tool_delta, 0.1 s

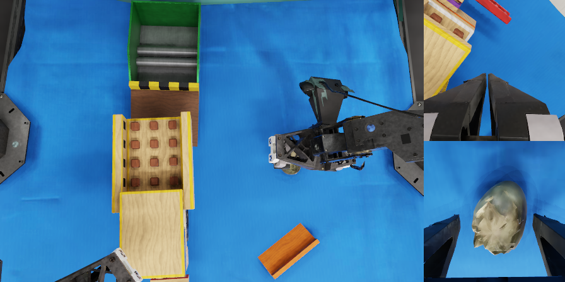R 172 650 106, -21 98 1, 98 21 -3, 60. L -141 460 -103, -1 100 -1, -77 -1 -64, 0. Camera 681, 2 98 21, 100 -2 0

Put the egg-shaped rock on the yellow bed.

R502504510497500502501 L499503504501497501500
